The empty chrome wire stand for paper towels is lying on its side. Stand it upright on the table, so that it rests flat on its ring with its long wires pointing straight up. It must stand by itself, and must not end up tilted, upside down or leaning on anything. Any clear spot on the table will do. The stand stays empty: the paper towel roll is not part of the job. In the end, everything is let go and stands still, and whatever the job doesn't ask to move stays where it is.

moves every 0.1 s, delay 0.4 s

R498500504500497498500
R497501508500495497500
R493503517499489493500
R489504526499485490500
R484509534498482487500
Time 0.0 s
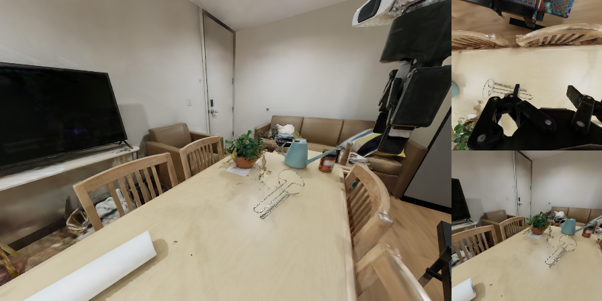C521 R570520307508599507436510424087e667425245

R481514540497480485500
R479520543497479484500
R478524543497479484500
R482518534497484488500
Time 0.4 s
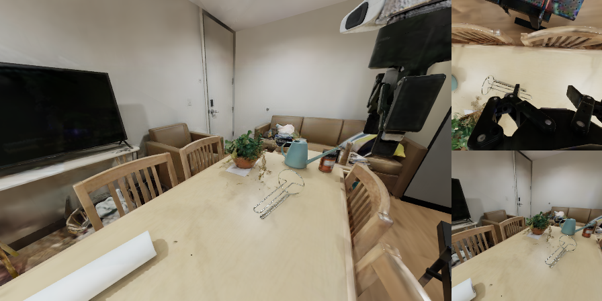C521 R569521310512599509445514418087e664425249

R482520532497484488500
R483520533498484488500
R485517530498485489500
R483521530498485489500
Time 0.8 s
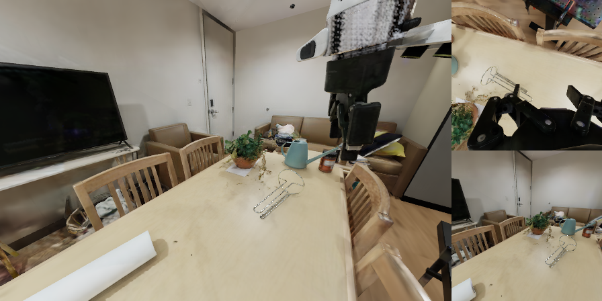C521 R564528321523597511465519408087e651425260

R482525531498484488500
R484523529499485489500
R483527529499485488500
R482529529499484488500
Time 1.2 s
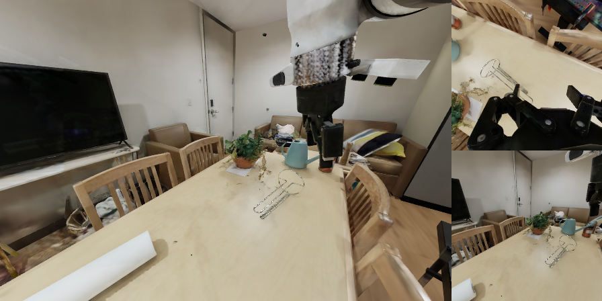C521 R560535329531594514482520404087e641428270

R483527527499485489500
R483530527498485488500
R484531529498484488500
R485529528499485489500
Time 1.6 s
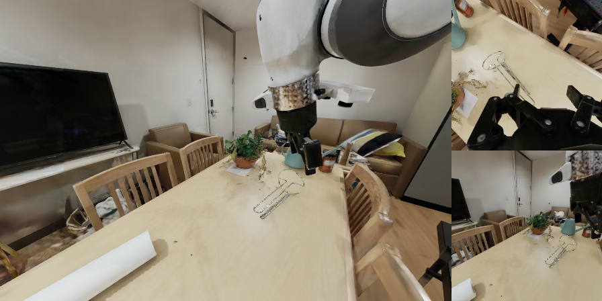C521 R557544337537591519499520402087e632433278

R486531528499485488500
R487533529499484487500
R488529526500485488500
R489532527500484488500
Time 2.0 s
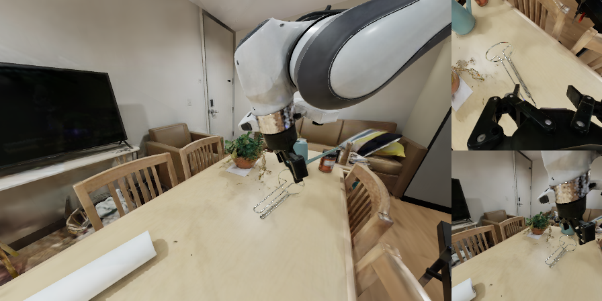C521 R553555344543587524517518403087e623440286

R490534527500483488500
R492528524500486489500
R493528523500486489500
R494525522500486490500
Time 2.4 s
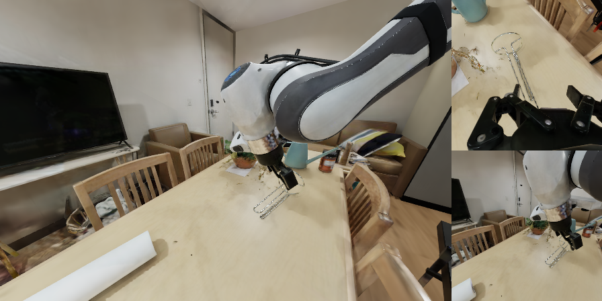C521 R550566350547583530533514407087e615448291

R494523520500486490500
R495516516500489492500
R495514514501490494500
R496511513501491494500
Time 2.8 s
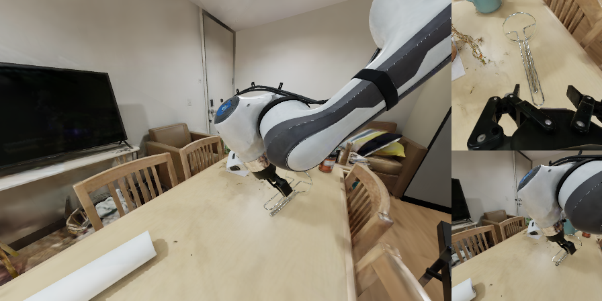C521 R550576355550578536548509413087e609456295

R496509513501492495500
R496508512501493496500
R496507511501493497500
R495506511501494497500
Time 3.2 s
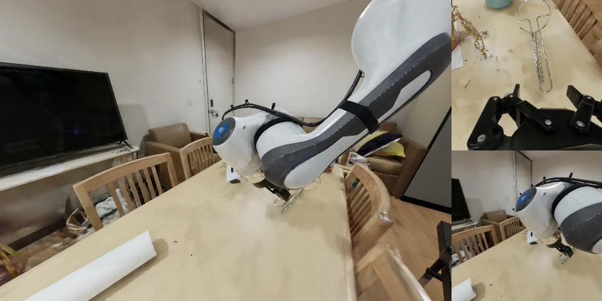C521 R550583358552575541558504419087e606461296

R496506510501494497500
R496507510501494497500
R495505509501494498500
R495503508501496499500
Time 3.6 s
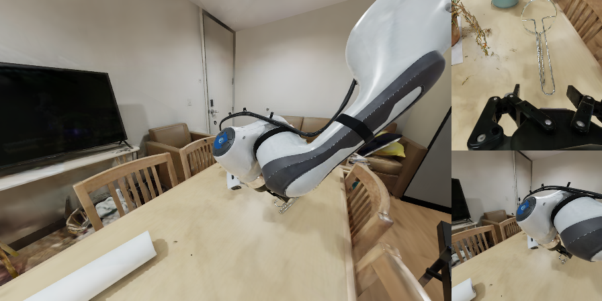C521 R550585360553573544562502422087e604463297

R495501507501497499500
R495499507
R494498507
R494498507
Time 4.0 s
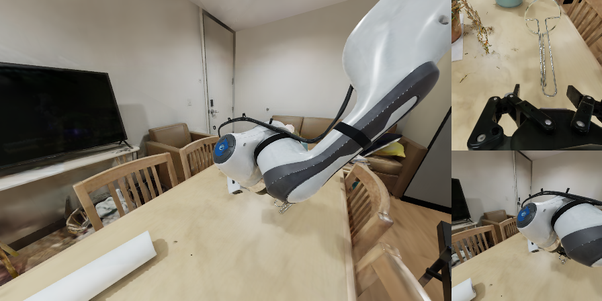C521 R551588361553571546566500425087e603465297

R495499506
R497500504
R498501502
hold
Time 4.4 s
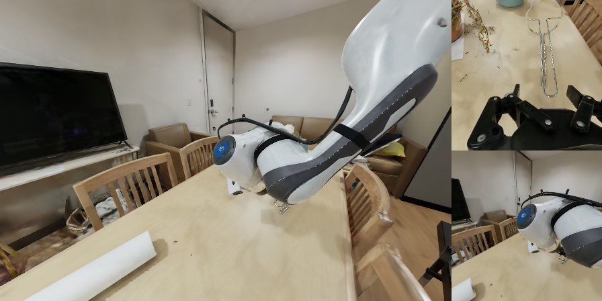C521 R551588361553571547567499426087e603465297

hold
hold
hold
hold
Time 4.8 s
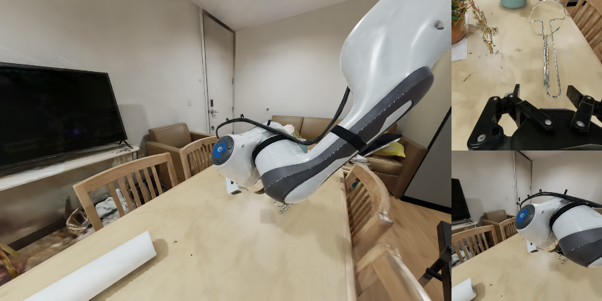C521 R549588362552570548568500426087e602466297

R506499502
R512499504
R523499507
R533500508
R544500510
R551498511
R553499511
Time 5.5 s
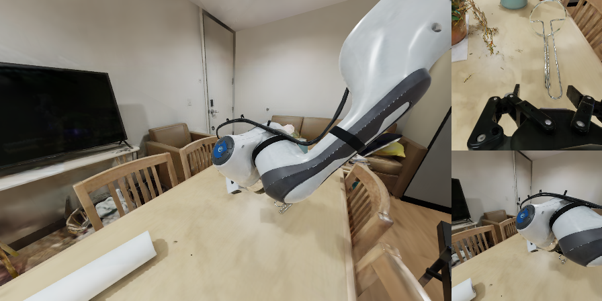C521 R550588364553570548568500426087e603466297

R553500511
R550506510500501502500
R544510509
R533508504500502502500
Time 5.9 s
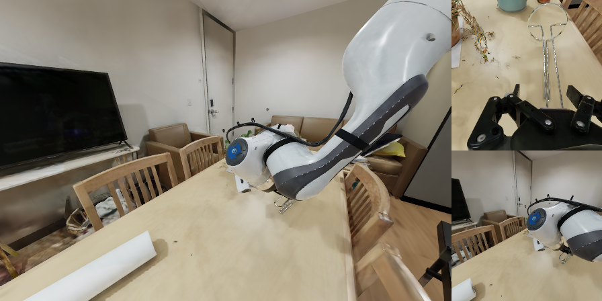C521 R560591369553570548568499427087e605464299

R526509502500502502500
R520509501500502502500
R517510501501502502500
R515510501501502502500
